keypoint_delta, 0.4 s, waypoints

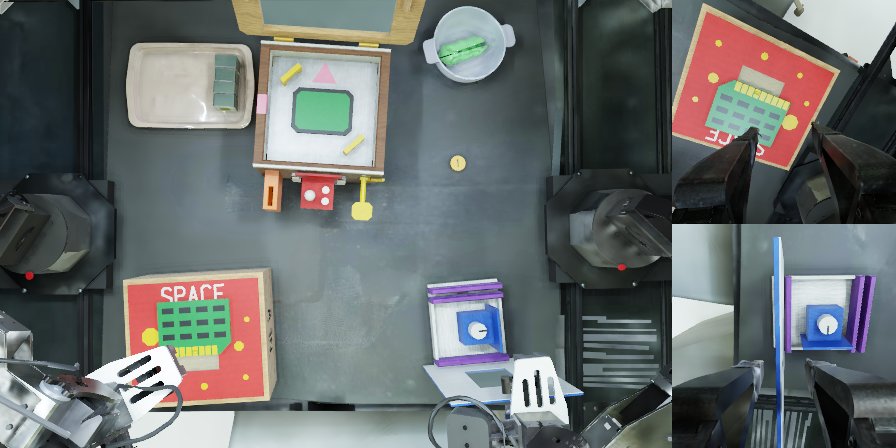R 253 688 -218, 0 100 -1, -8 1 100, 29. L -224 616 -184, 3 98 -21, -87 -8 -50, 39. Camera 886, 2 100 3, 100 -2 0

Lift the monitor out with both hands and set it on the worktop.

R462450552483495480518502485 L546531588547509527496497556
